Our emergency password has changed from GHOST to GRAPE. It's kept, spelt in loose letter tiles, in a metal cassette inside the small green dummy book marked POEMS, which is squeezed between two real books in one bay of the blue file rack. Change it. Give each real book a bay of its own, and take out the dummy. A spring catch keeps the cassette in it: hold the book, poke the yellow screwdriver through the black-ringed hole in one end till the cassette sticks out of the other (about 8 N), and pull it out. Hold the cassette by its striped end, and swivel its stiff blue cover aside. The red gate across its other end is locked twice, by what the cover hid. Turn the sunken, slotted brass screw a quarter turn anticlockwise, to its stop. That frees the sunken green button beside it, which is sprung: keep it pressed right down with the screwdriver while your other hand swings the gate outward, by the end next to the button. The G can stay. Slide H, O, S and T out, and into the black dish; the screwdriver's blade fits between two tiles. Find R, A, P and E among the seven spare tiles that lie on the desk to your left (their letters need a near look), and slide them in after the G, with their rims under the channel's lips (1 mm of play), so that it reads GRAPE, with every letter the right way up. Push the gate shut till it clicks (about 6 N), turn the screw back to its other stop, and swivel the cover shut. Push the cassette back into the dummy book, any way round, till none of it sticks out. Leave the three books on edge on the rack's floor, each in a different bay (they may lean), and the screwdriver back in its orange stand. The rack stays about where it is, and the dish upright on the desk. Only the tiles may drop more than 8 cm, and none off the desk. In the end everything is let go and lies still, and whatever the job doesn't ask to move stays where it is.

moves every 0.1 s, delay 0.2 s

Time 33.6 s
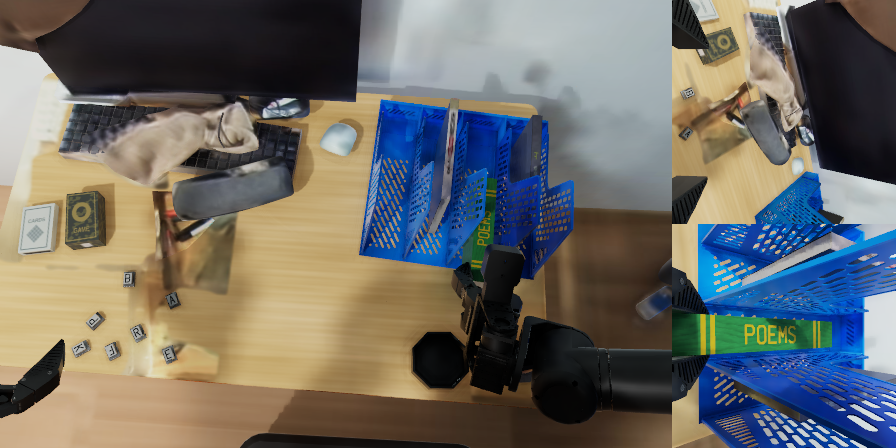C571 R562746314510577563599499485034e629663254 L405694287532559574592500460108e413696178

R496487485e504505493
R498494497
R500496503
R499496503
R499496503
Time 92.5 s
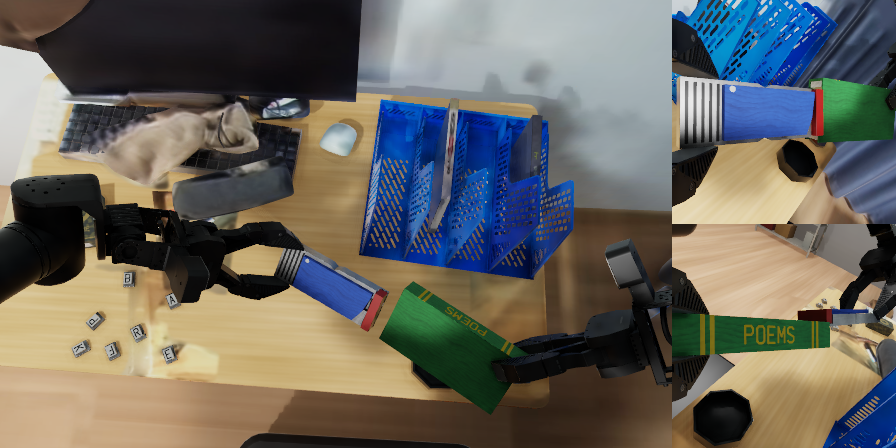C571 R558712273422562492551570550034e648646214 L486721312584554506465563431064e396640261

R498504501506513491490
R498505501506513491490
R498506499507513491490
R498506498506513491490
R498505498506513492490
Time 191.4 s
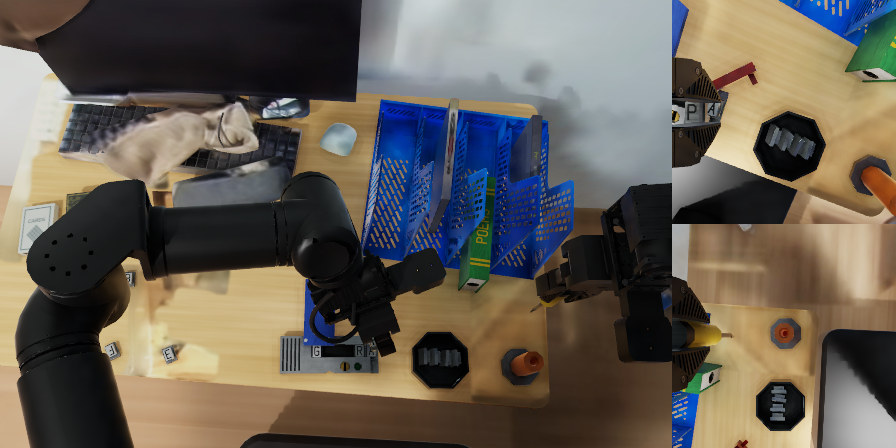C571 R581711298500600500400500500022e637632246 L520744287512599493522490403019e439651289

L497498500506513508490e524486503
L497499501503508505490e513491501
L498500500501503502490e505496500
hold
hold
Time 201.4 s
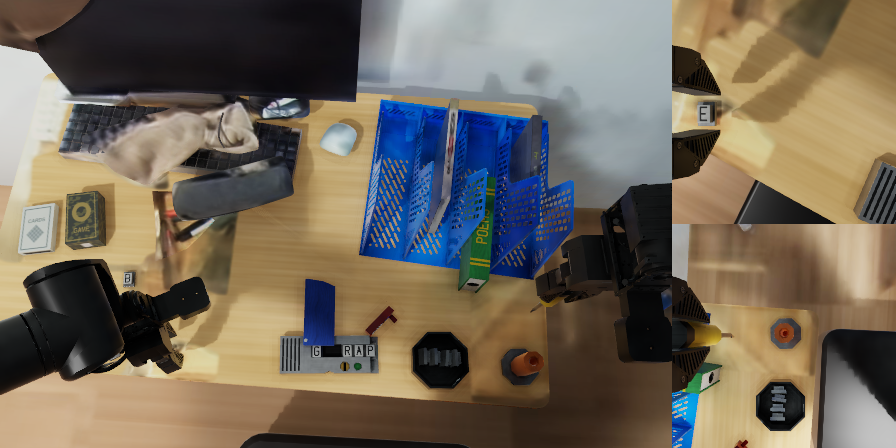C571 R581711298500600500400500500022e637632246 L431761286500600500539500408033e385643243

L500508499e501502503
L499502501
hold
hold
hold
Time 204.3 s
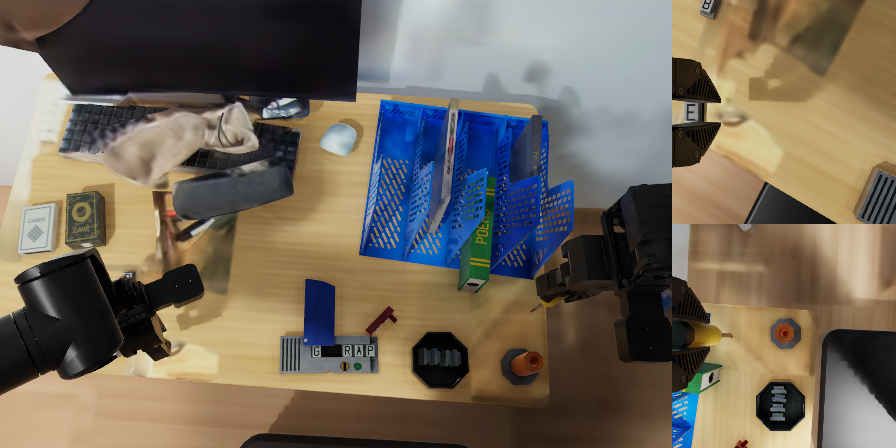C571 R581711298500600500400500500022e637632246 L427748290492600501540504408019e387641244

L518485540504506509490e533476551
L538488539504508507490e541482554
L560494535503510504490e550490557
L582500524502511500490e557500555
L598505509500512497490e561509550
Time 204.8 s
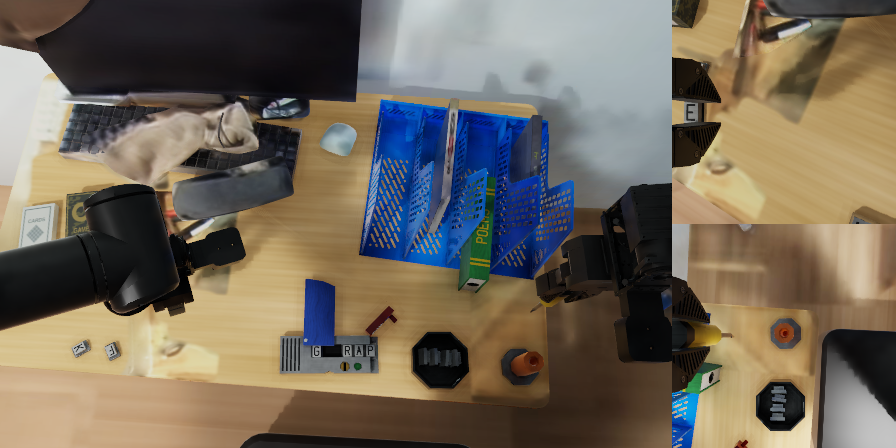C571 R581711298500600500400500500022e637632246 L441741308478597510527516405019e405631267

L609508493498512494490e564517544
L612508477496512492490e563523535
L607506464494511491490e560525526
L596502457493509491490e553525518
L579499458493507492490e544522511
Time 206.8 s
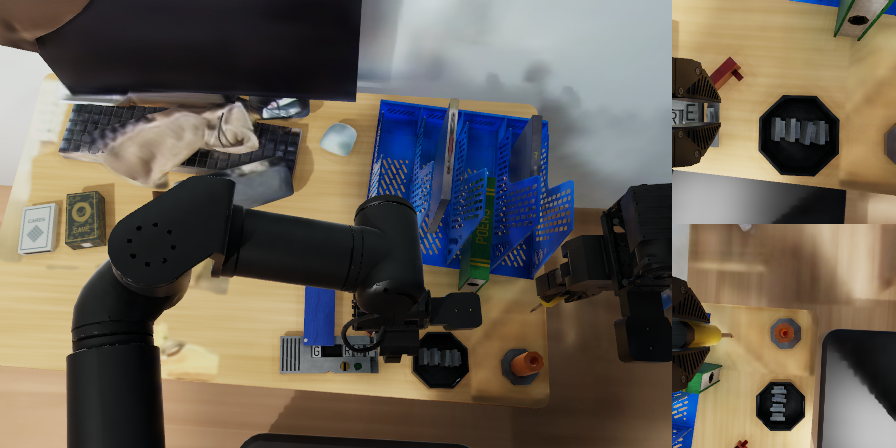C571 R581711298500600500400500500022e637632246 L525757287501600501501501400019e455650291

L500506498
hold
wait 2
L497501500
L494502500
L493502500
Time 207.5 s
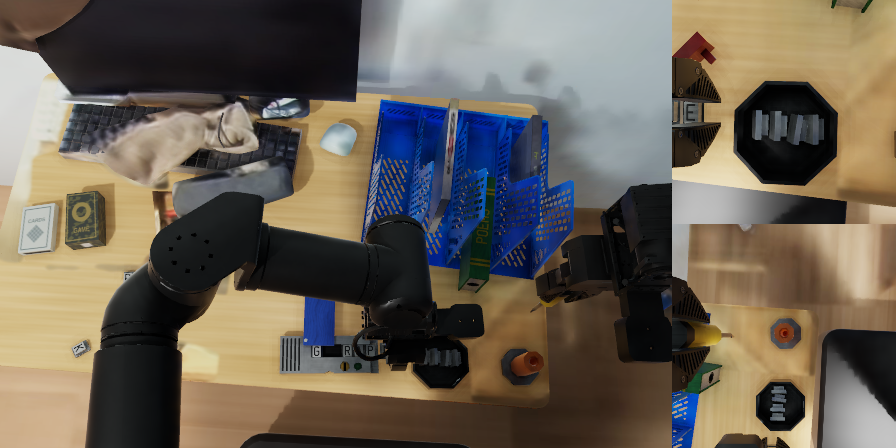C571 R581711298500600500400500500022e637632246 L526764286500600500502500400019e459658290

L494501499
L495501499
L495502500
L496502500
L497502499
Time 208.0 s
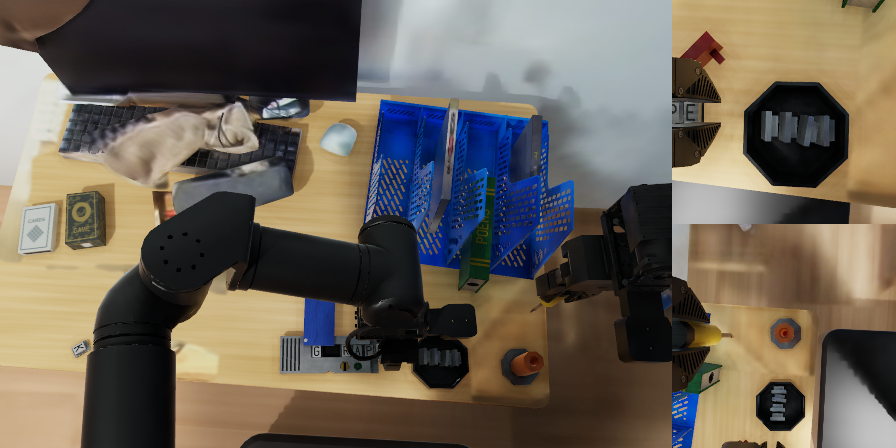C571 R581711298500600500400500500022e637632246 L524764286500600500502500400019e457658290

L497501498
L496501498
L496501499
L497501499
L496501499
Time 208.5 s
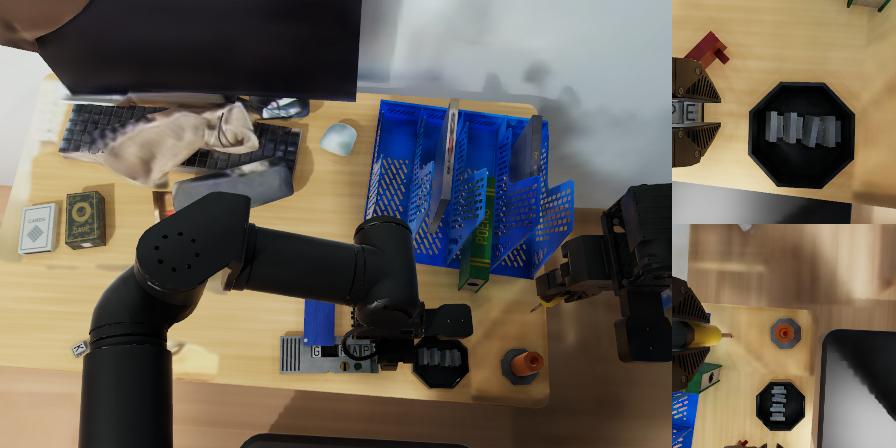C571 R581711298500600500400500500022e637632246 L523764286501600500502500400019e456658290

L495501500
L495501500
L495501500
L496500500
L495500500
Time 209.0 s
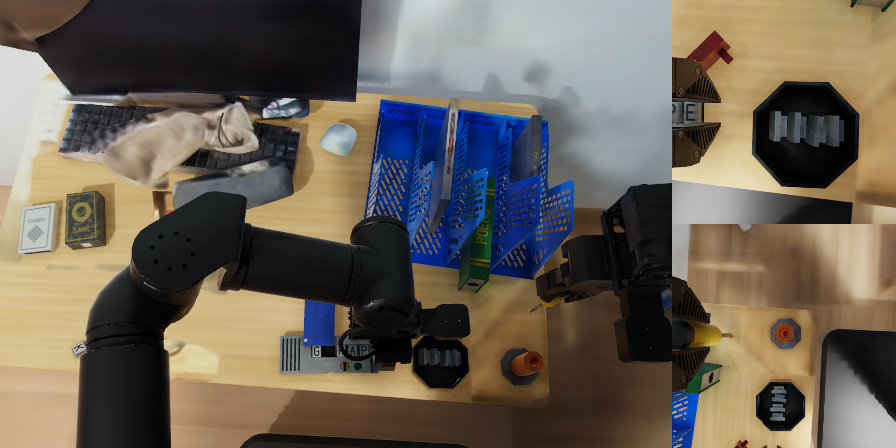C571 R581711298500600500400500500022e637632246 L522764286501600500502500400019e455658290

L495500500
L496500500
L496500500
L497500500
hold
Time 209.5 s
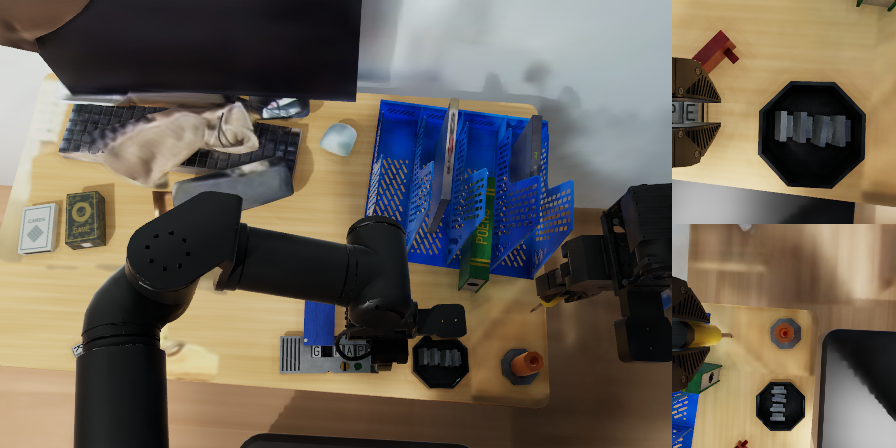C571 R581711298500600500400500500022e637632246 L520764285501600500502500400019e454658290

hold
hold
L499500500500500501514
L499500500500500500506
hold
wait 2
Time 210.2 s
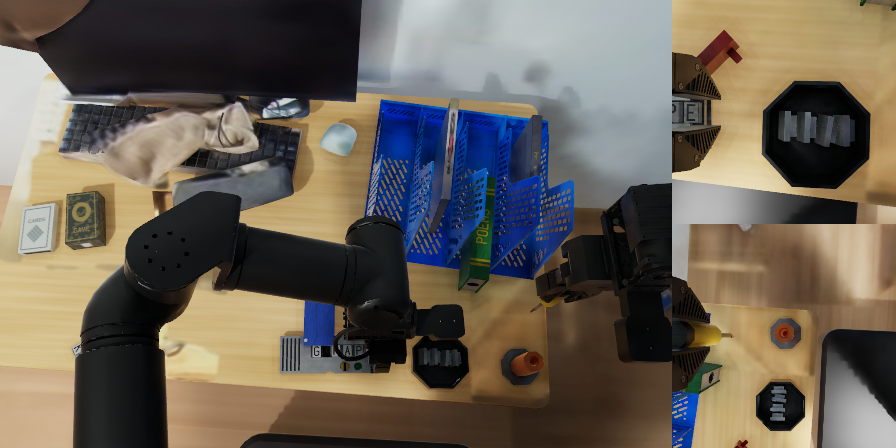C571 R581711298500600500400500500022e637632246 L520764286500600500502500400025e454657290

hold
L503498500
L506496500
L507494500
L506493502
L504482502
L502471501
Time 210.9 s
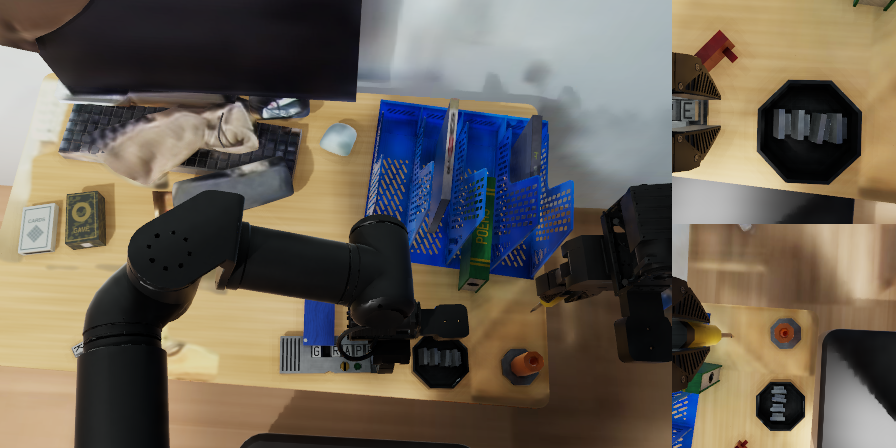C571 R581711298500600500400500500022e637632246 L521763285500600500502500400025e454655291

L499456502501500500540
L496447502501500500540
L499466504501501499540
L501489504501501499525e500486500
L500500499500500500514e502493500
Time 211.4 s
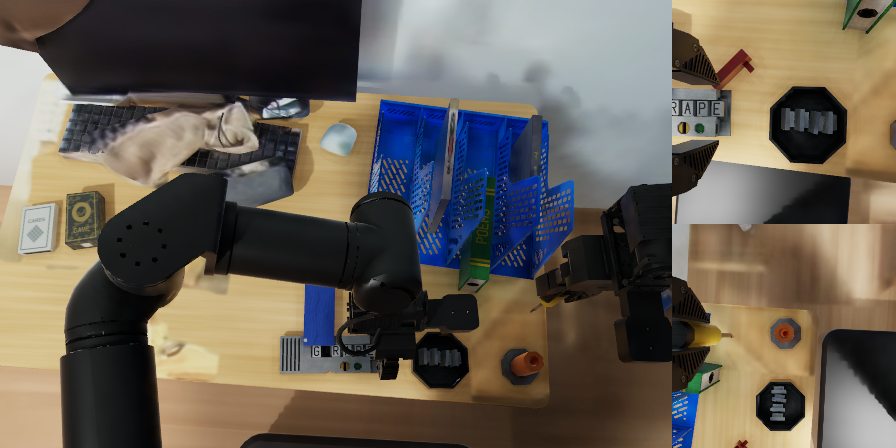C571 R581711298500600500400500500022e637632246 L521745285500600499502499400058e453646291

L499500500501500501506
hold
hold
hold
hold
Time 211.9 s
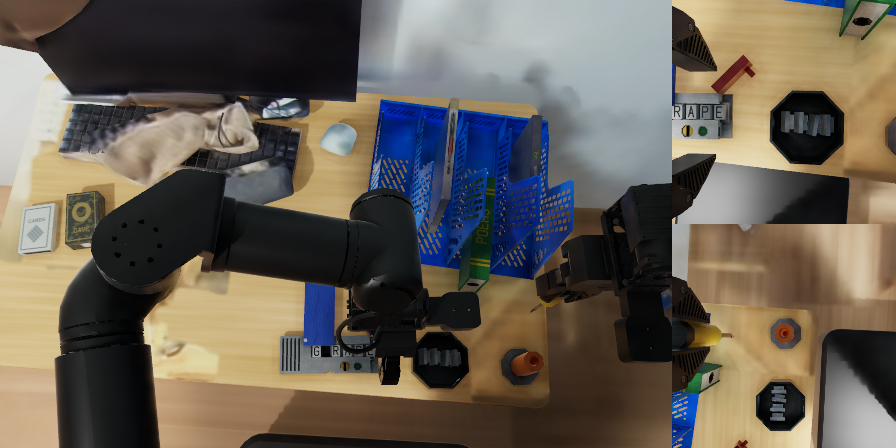C571 R581711298500600500400500500022e637632246 L521744285500600500502500400077e452643291

L499502504500499499500e497500500
L494506514501497498500e489500499
L486511526503494496500e478500498
L479516535504491494500e467499495
L471519540505490492500e458500492
L464520541505491490500e451500487
L458519535504493488500e446501481
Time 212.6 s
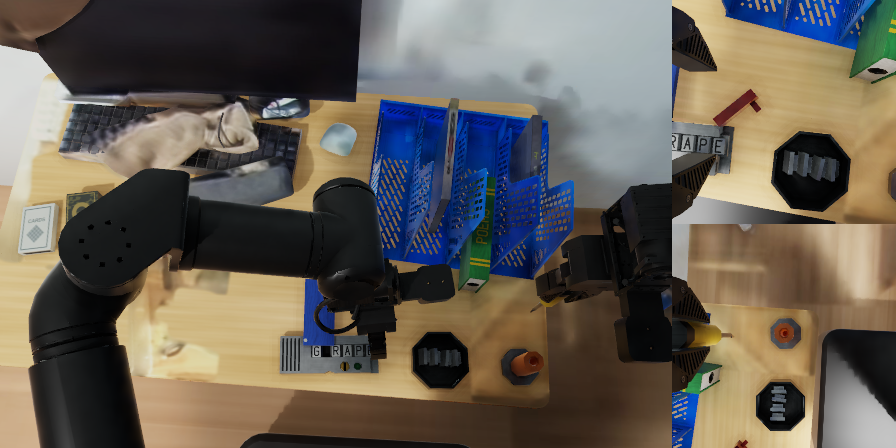C571 R581711298500600500400500500022e637632246 L514750301510599507514506401077e439643288

L455517526504496488500e444502475
L455514513503498487500e444504470
L458511497501501486500e446505464
L462509481500504485500e449506459
L471506467499506485500e455508457
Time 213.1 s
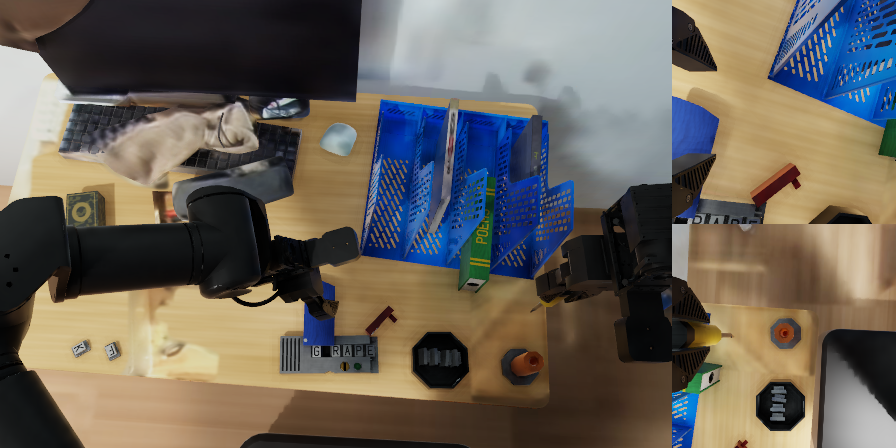C571 R581711298500600500400500500022e637632246 L495757314531594515521509403077e414644278

L478503456497507486500e461510456
L487499451497508486500e468510458
L493496451498508487500e475509461
L497495455498508490500e481508467
L500495464498506492500e487507475
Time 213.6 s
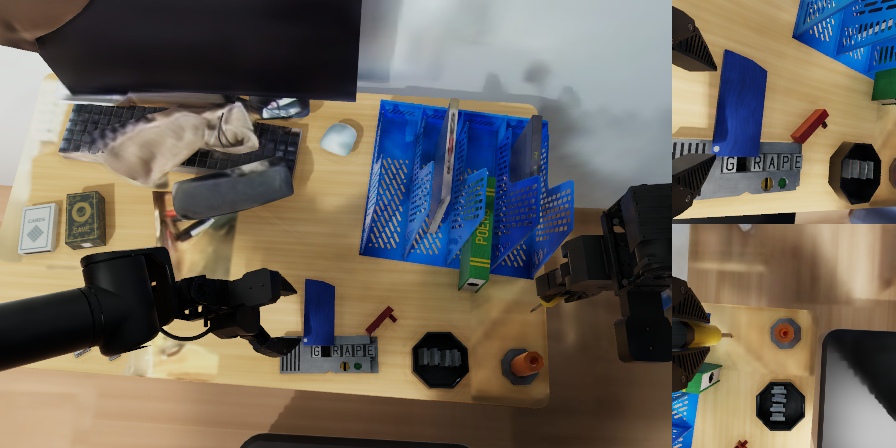C571 R581711298500600500400500500022e637632246 L483757296556582507509503400077e393648258

L502496479499503495500e493504485
L501498491e497501494
L501499498
hold
hold
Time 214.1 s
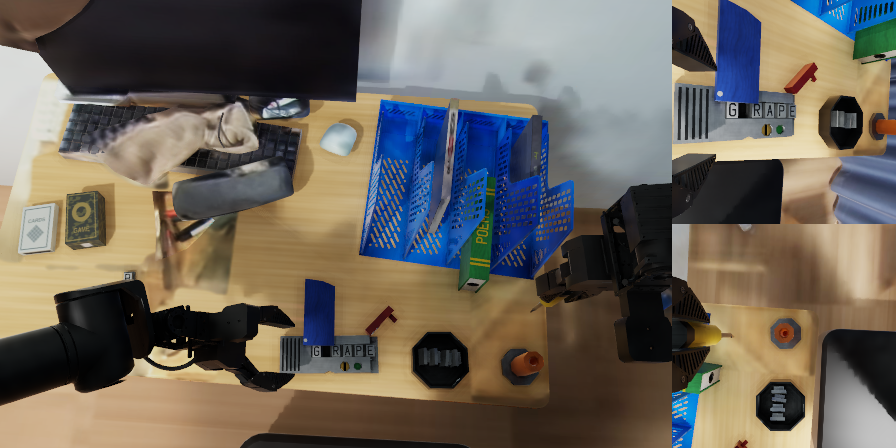C571 R581711298500600500400500500022e637632246 L483756284564577501502500400077e388651249

hold
L499511499e504502508
L499530499e512508522
L498535498e514511524
L498521497e507507512
L499506499
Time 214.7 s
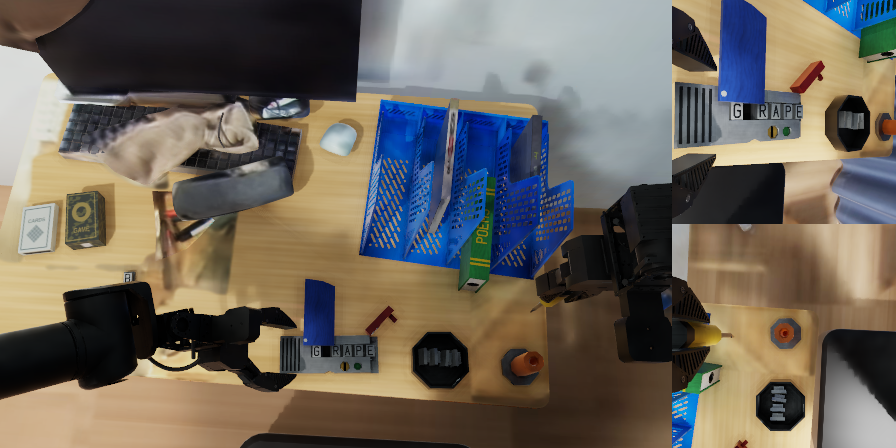C571 R581711298500600500400500500022e637632246 L483764284564577501502500400077e390652253

hold
hold
hold
L501499501500500500460
L501499500500500500460
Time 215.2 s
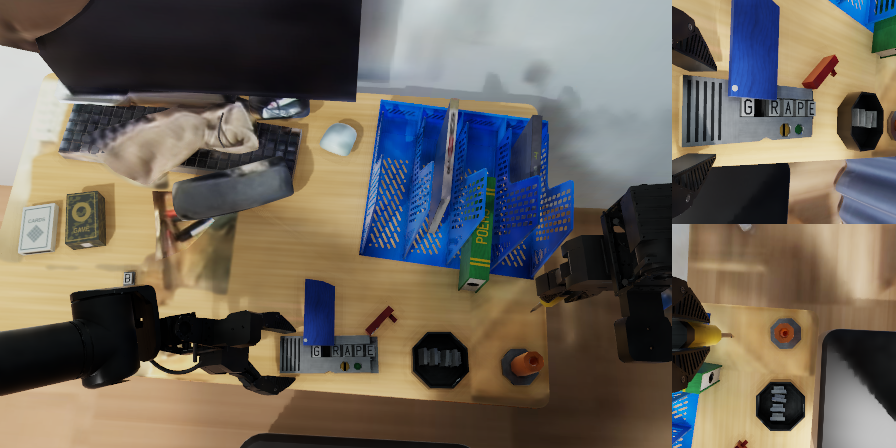C571 R581711298500600500400500500022e637632246 L483766283564577501502500400077e392654255

L500500500500500500460
L500500499500500500460
L500500499500500500460
L500500500500500500460
hold
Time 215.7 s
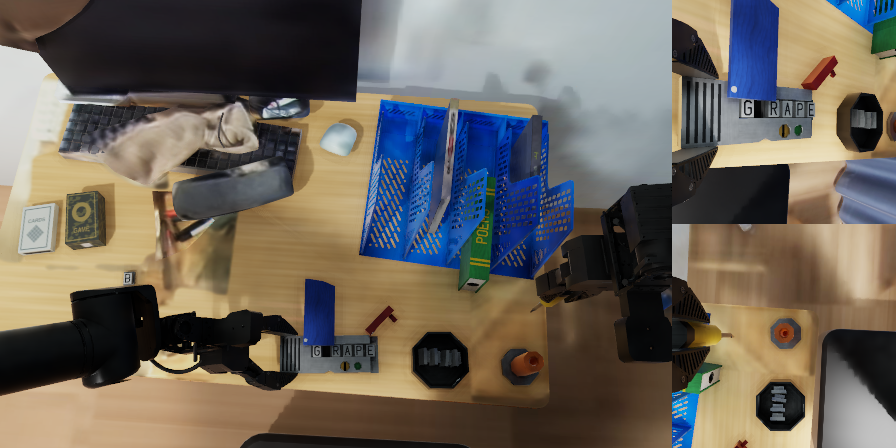C571 R581711298500600500400500500022e636632247 L483766284564577501502500400064e392654255

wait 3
R496501502e497499504
R485504507499501499490e491498514
R470509513e481497526
R455513515499499498490e472497535
R442517515e463499541
R430521512e455502543
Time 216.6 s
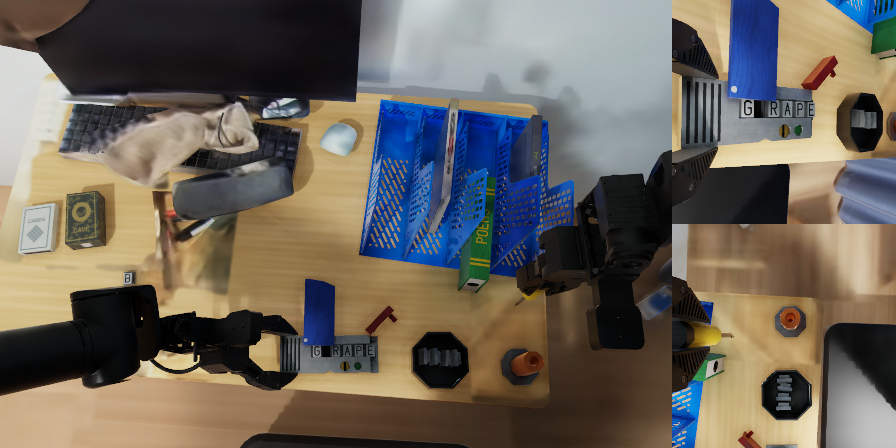C571 R570714303502600499400502501022e629632255 L483766284564577501502500400064e392654255

R424524506e450505541
R422525500e447509537
R425524494500498501490e448511530
R432520489500498502490e454511523
R447515488e464510515
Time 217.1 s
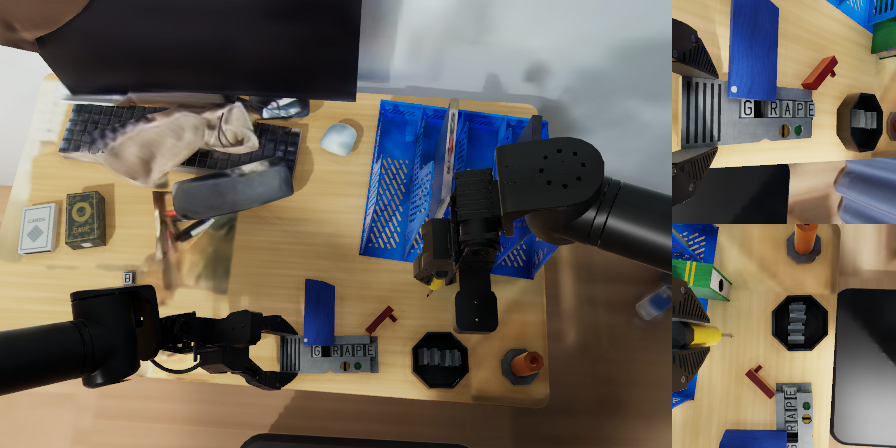C571 R537724308502600500400502501022e609633273 L483766284564577501502500400064e392654255

R467509492500498501490e477507509
R487504496e491503503
R497501500
hold
hold
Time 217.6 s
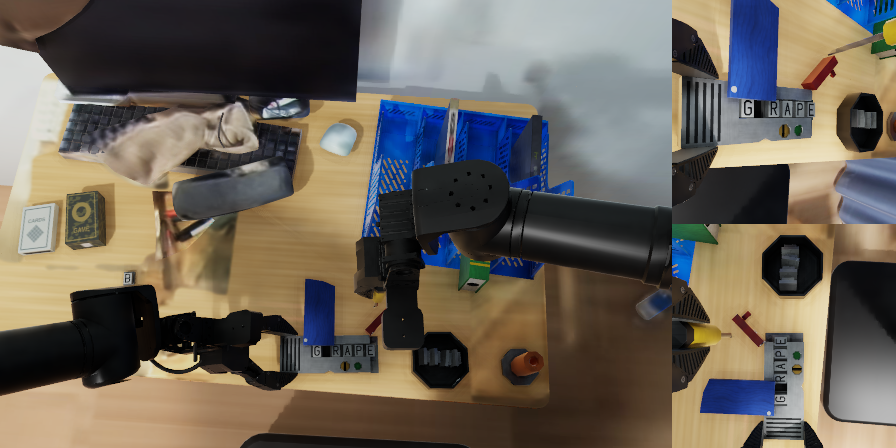C571 R518729304500600500400500498022e596637279 L483766284564577501502500400064e392654255

hold
R499512500
R499524500
R513520493
R524509488
R525502483
R522500478
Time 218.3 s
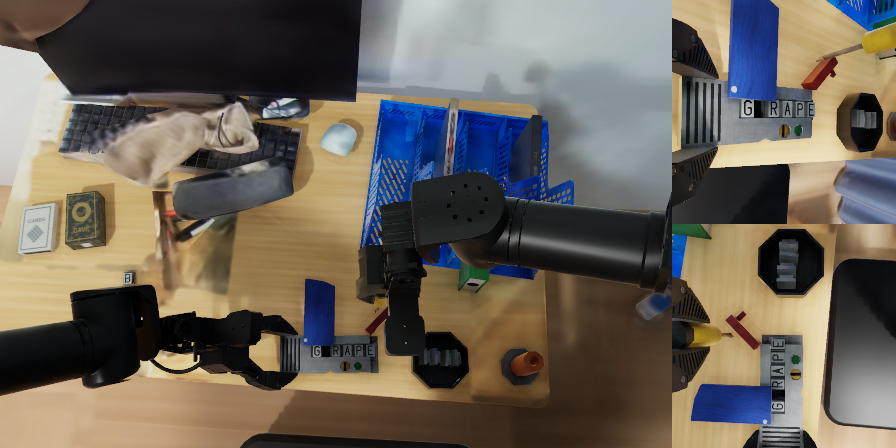C571 R522736302500600500400500498022e598639279 L483766284564577501502500400064e392654255

R514500472
R507500470
R501500473
R497500478
R494500482
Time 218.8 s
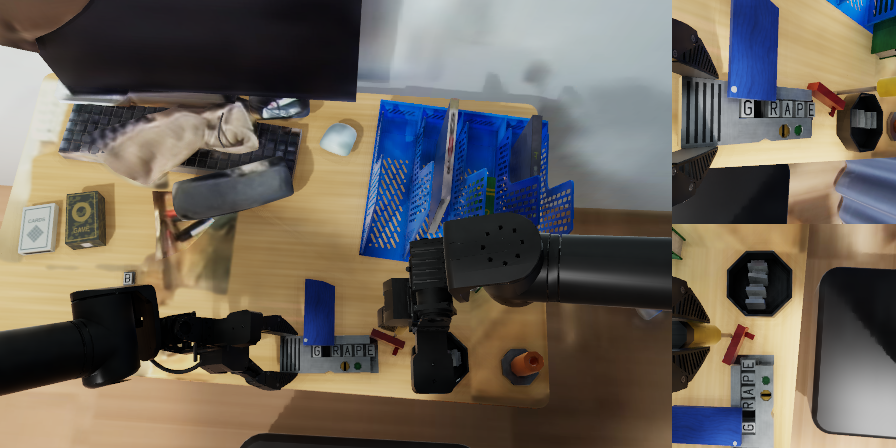C571 R527736290500600500400500499022e607639275 L483766284564577501502500400064e392654255

R493500484
R491500486
R489500487
R489500490
R490500491
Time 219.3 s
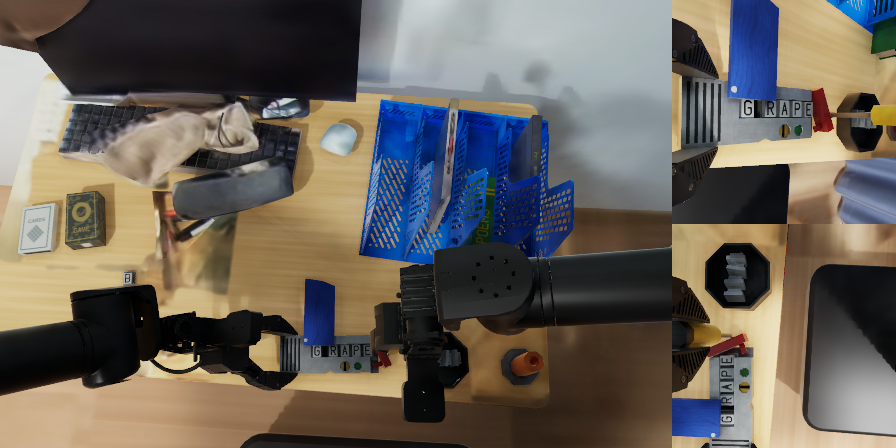C571 R524736284500600500400500499022e606639275 L483766284564577501502500400064e392654255

R492500493
R491499493
R493499495
R496499497
R502496497
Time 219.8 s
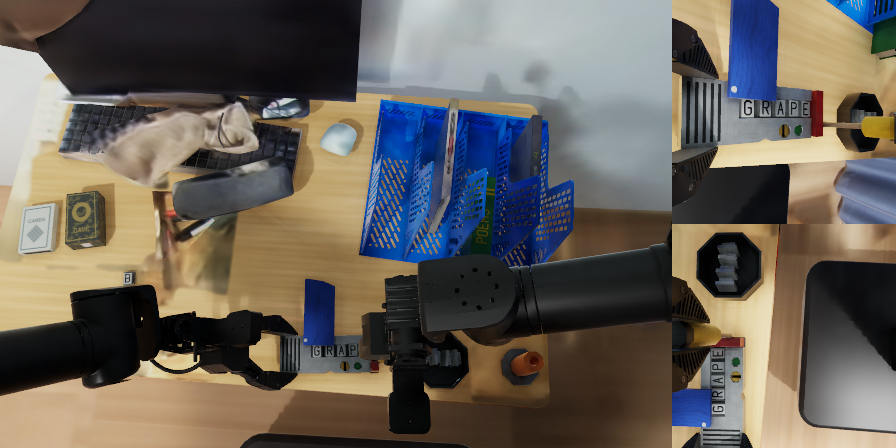C571 R520736281501600500400501499022e603639277 L483766284564577501502500400064e392654255

R507493498
R504486500500495501490
R500482500500490500490
R493487501501486500490
R488495501501483500490
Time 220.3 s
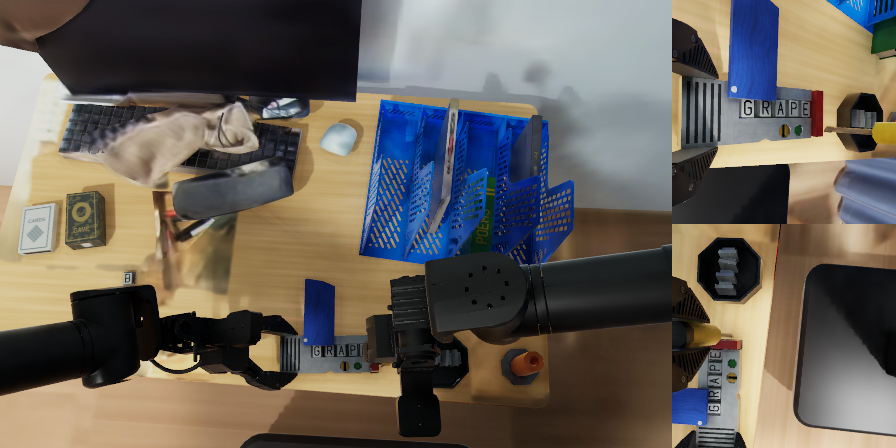C571 R522733280500600499400500493022e604638276 L483766284564577501502500400064e392654255

R486499500500481500490
R486499501500481500490
R486500500500482500490
R486500500500482500490
R485501499500481500490
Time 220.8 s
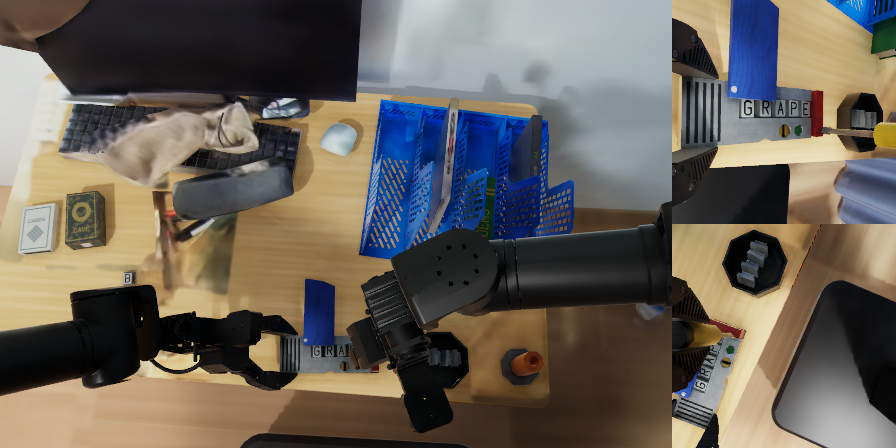C571 R515730279500600500409500459022e595636280 L483766284564577501502500400064e392654255

R486502500500483501490
R490502500500489500490
R493503500500493500490
R493504499500494500490e492511502
R494504499500494500490e493512502
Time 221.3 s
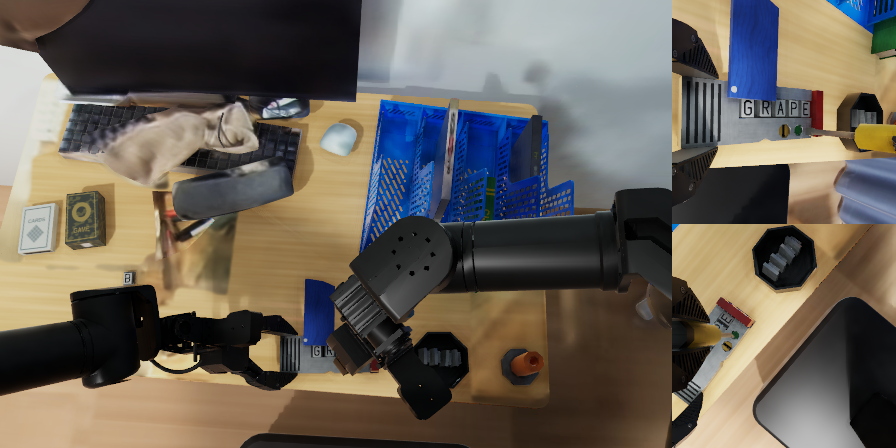C571 R510731279500600500422500438022e585637282 L483766284564577501502500400064e392654255

R493504499500495500490
R493503500500495500490
R494503499500494500490
R495503499500495500490
R497502499e499509500
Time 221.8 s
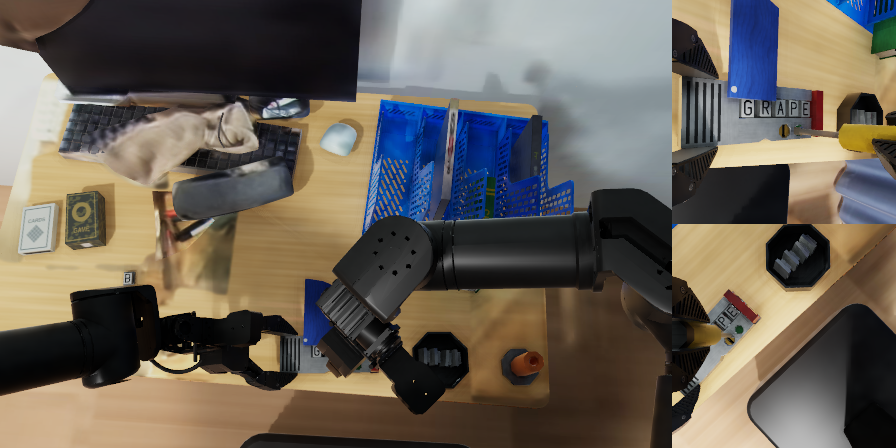C571 R507733279500600500429500430022e581640283 L483766284564577501502500400064e392654255

Re502508500
hold
hold
hold
hold
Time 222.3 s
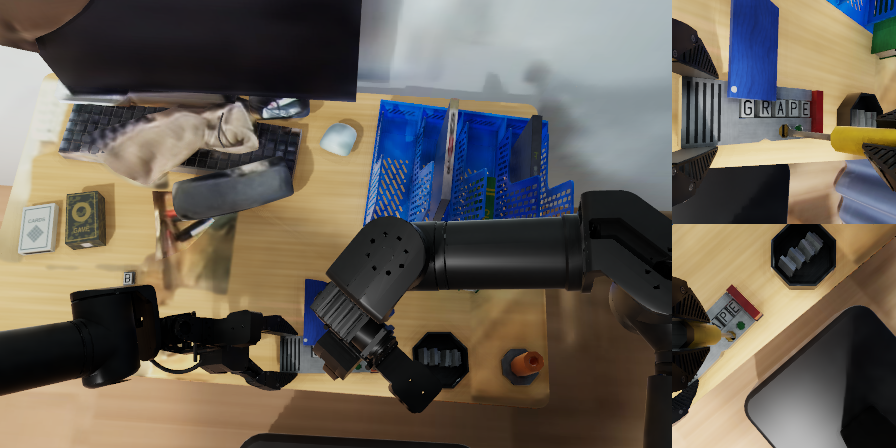C571 R506734279500600500431500428022e580642283 L483766284564577501502500400064e392654255

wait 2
R500502501
R500505500
R499506499
R499506498
R498503499e501511500
R497502499e500511500
R496501498
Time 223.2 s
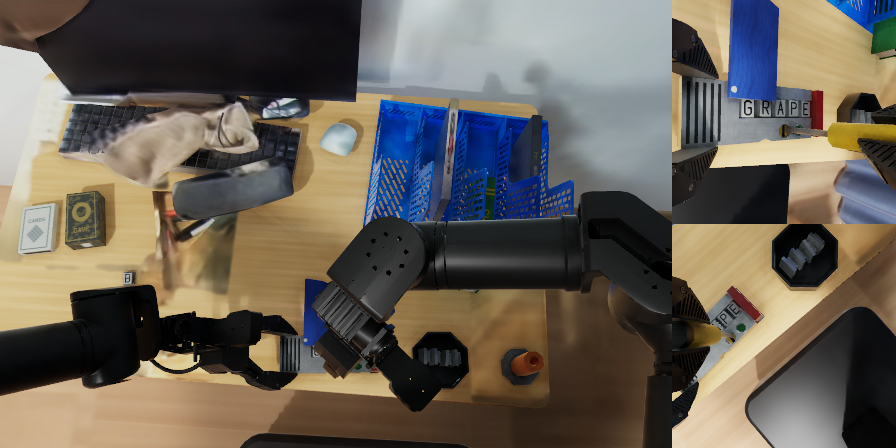C571 R506735279500600501431501428022e580644283 L483766284564577501502500400064e392654255

R496500498
R499501499
R502503500
R502505500500509500490e511512498
R501505498500517500490e516514498
